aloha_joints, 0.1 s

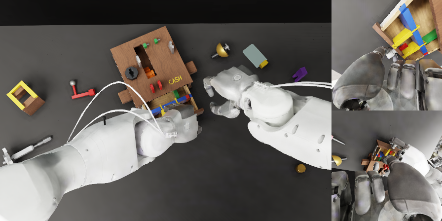R joints 104 -43 -40 91 -76 -8 -13, 487 -145 124, -1 22 -98, -100 -3 0, 15, tips -46 -80 192, -42 -100 191, -23 -75 100, -5 -78 94, 15 -85 83. L joints 91 -6 -41 67 -122 -6 5, 435 -64 30, 24 7 -97, 32 -95 1, 18, tips -40 84 193, -39 109 193, -17 77 102, 2 78 96, 21 80 84. Camera 260 -6 1026, 23 -3 -97, -11 -99 0
[1.585, -0.106, -0.722, 1.169, -2.136, -0.100, 0.082, 0.18, -0.040, 0.084, 0.193, -0.039, 0.109, 0.193, -0.017, 0.077, 0.102, 0.002, 0.078, 0.096, 0.021, 0.080, 0.084, 1.807, -0.746, -0.695, 1.582, -1.321, -0.133, -0.228, 0.15, -0.046, -0.080, 0.192, -0.042, -0.100, 0.191, -0.023, -0.075, 0.100, -0.005, -0.078, 0.094, 0.015, -0.085, 0.083]

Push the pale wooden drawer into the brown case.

[1.555, -0.119, -0.673, 1.117, -2.178, -0.099, 0.131, 0.00, -0.040, 0.084, 0.193, -0.039, 0.109, 0.193, -0.017, 0.077, 0.102, 0.002, 0.078, 0.096, 0.021, 0.080, 0.084, 1.807, -0.746, -0.695, 1.582, -1.321, -0.133, -0.228, 0.18, -0.046, -0.080, 0.192, -0.042, -0.100, 0.191, -0.023, -0.075, 0.100, -0.005, -0.078, 0.094, 0.015, -0.085, 0.083]
